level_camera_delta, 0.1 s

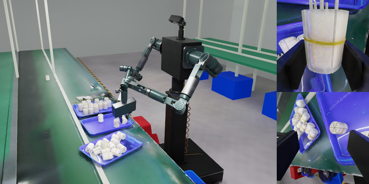R -138 701 1734, -26 67 -70, -10 70 71, 58. L -95 749 1515, -4 94 33, 84 -14 52, 37. Camera 884, 0 34 94, 100 0 0

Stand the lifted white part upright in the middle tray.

R503502501500500499499 L482501562517517509489
